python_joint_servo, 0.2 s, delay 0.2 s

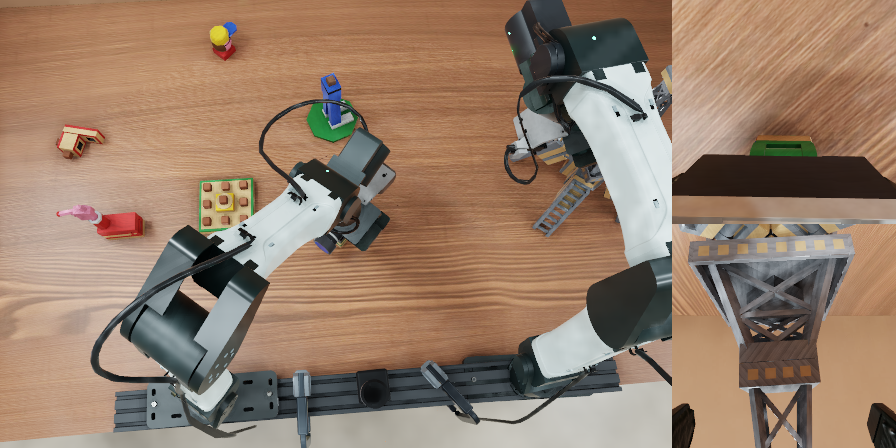R joints 9 98 97 -88 47 -87, 319 -332 247, 12 -71 -70, 99 10 7, 82. L joints -40 102 62 -35 3 4, 279 14 45, 18 -18 -97, -69 -72 0, 72. Camera -4 50 883, 31 -1 -95, -7 -100 -1
right.servo_j([0.155, 1.705, 1.691, -1.539, 0.823, -1.512])
right.gripper.move(0.082)
left.servo_j([-0.697, 1.784, 1.084, -0.605, 0.048, 0.078])
left.gripper.move(0.072)

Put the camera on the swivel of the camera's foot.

left.servo_j([-0.682, 1.725, 1.172, -0.730, 0.045, 0.067])
left.gripper.move(0.056)
